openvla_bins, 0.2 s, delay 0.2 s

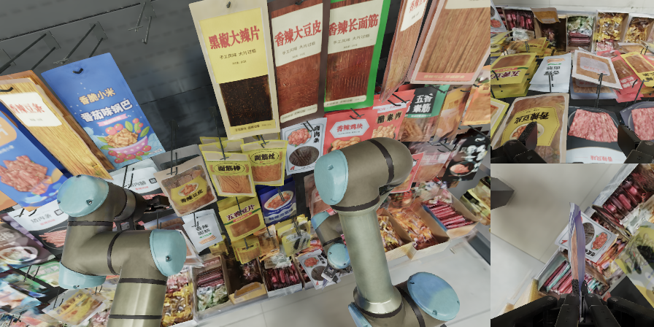R 395 434 1095, 26 42 87, -78 -44 45, 3. L -285 143 742, 3 28 96, -95 30 -6, 88. Camera 1800, -17 -69 -70

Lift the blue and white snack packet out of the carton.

130 119 124 125 134 156 0 128 128 128 128 128 128 255
